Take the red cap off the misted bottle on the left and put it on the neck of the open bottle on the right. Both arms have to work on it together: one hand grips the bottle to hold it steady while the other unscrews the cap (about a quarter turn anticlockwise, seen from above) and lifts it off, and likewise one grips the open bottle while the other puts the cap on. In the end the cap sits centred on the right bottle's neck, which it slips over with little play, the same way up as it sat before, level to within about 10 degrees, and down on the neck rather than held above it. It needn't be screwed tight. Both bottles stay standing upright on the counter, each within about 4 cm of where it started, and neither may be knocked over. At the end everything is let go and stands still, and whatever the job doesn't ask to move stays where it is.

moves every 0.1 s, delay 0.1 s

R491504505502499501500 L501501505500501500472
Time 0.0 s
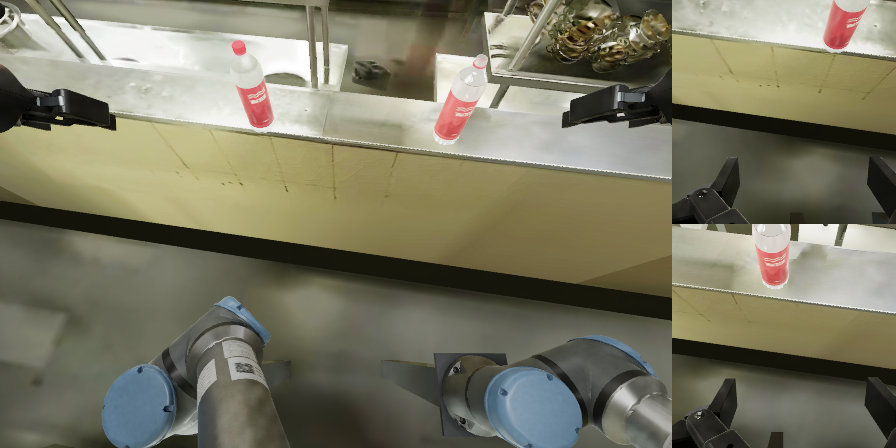C567 R588586326500588548600500500087 L406587326500587549600500501087

R482508509504498501500 L503503510500503500472
R465516517507496502500 L505505518501506500474
R456519521509495502500 L507506523501507500491
R445525527511494503500 L509509531501510499500
R441526530512493503500 L511511536501511499500
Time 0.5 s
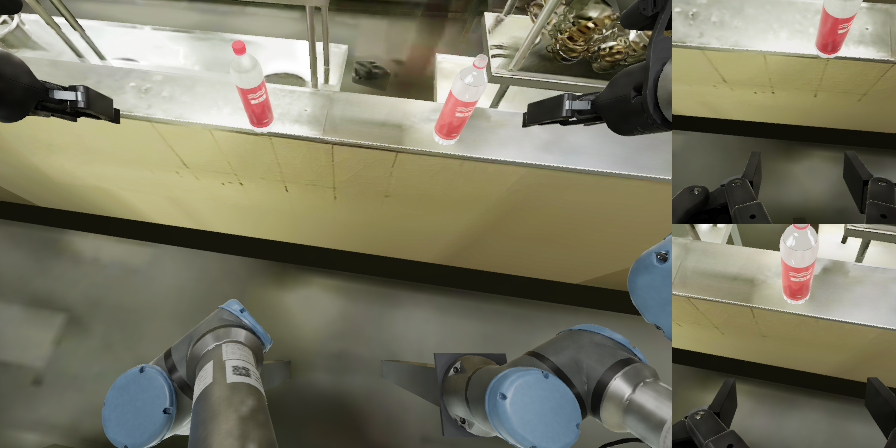C567 R575591332495583555600502505087 L408588332503587550600500494059

R437528531512493504500 L512510540502513499500
R437528531512492504500 L512509540502513499500
R437529531513493504500 L512510540502513499500
R437529531513493503500 L512510540502512499500
R436529531513493503500 L512509540502512500500
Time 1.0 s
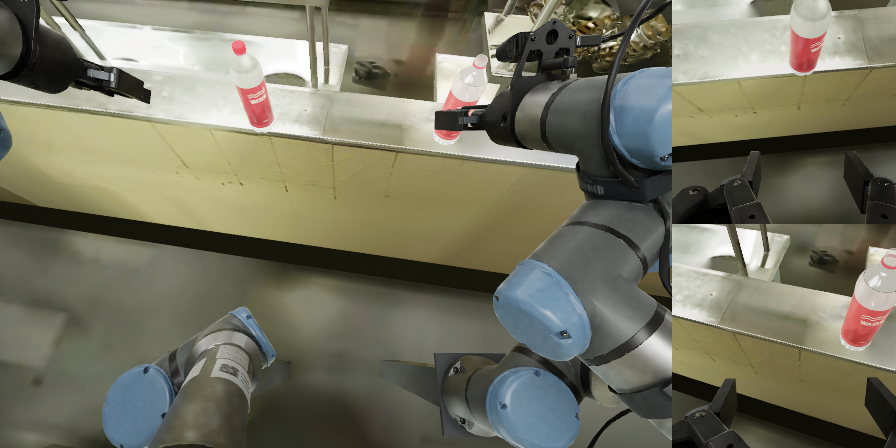C567 R547604346484570569598506517087 L413594350515585550597498475060

R437528531512493503500 L512509540501512500500
R437529531512492503500 L512509540501513500500
R437529531512493504500 L512510540502513499500
R437530531513492504500 L512510540502513499500
R437529530513493504500 L512510540502512499500
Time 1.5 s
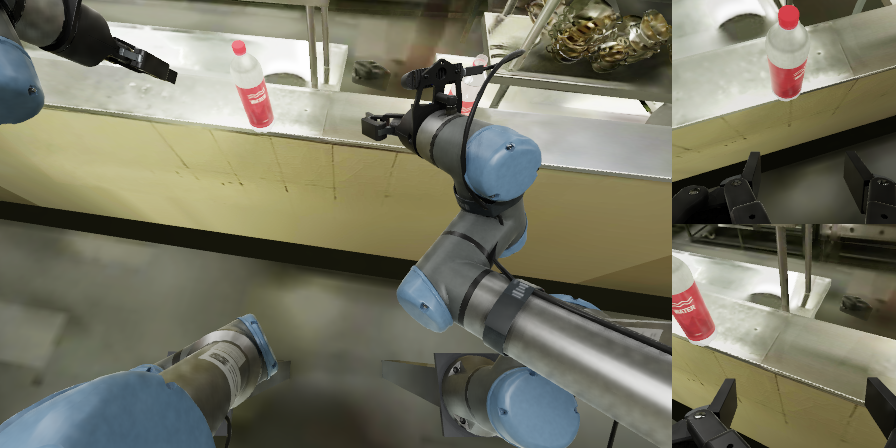C567 R518616360471554579595507530087 L418599367525584548590498456060

R437529530513493503500 L512509541502512499500
R436528531512493503500 L511510541502513499500
R437529531512493503500 L511510540502513499500
R437528531512492503500 L512510540501513500500
R436528530513493503500 L512510539501512500500
